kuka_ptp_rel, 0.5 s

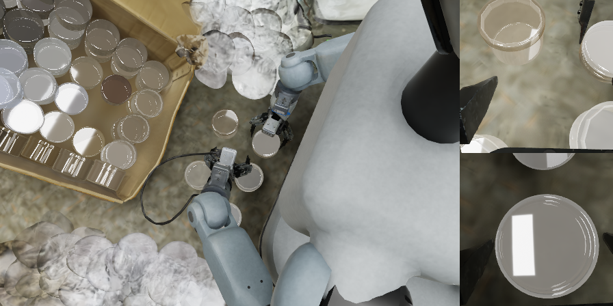R joints -89 56 8 98 -32 -4 -51, 144 -121 33, 0 50 -87, 100 0 0, 101. L joints 76 -62 4 -97 15 13 43, 229 -35 95, 11 -70 -70, -99 -16 1, 101. Camera 135 190 1085, 10 -21 -97, -91 -41 0

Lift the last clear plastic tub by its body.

R: PTP_REL {A1 0.47, A2 -1.74, A3 5.75, A4 9.55, A5 4.94, A6 -10.22, A7 -5.67}
R: GRIP(101.4)
L: PTP_REL {A1 -5.09, A2 -7.80, A3 1.00, A4 7.51, A5 1.34, A6 2.76, A7 -3.04}
L: GRIP(101.4)
